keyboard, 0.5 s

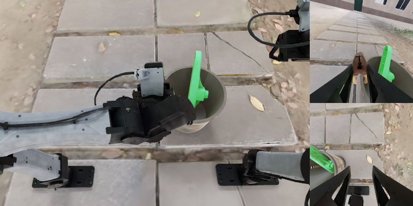R 351 409 366, -3 89 46, 100 2 3, 50. L 10 465 314, 8 33 94, 99 -16 -2, 34. Camera 712, 1 89 46, 100 -1 0

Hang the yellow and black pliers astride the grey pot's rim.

L> d2 f11 x34
